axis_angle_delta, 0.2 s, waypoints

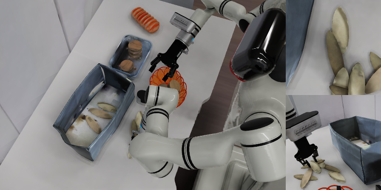R 347 -136 103, 28 86 -43, 90 -38 -19, 61. L 301 137 23, 11 14 -98, -97 -21 -14, 26. Camera 98 595 1227, 20 -47 -86, -92 -39 0

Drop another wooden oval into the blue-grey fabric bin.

left position: 0.0 0.1 0.1; gripper: 1.9
